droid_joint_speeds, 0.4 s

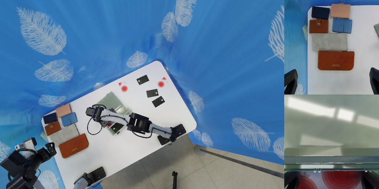R joints 48 138 117 -74 -3 32, 294 25 31, -9 -3 -100, 27 -96 1, 84. L joints 13 76 99 -85 6 11, 268 356 321, 48 0 -88, 1 -100 0, 98. Camera 106 -144 1192, 20 -9 -97, -46 -89 -1

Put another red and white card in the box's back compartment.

[0.00, 0.00, 0.01, -0.02, 0.00, 0.00, 0.00, 0.00, 0.00, 0.00, 0.00, 0.00, 0.00, 0.00]
